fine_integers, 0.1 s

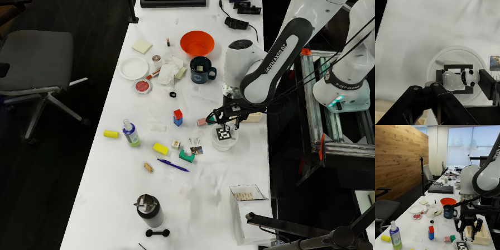R 402 201 153, -7 29 -95, 95 31 3, 51. Camera 520 697 1056, 5 -47 -88, -99 -11 1
40176,20107,15338,-16970,-23460,-2939,5088

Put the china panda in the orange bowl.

40131,15227,17604,-16885,-23518,-2433,1091
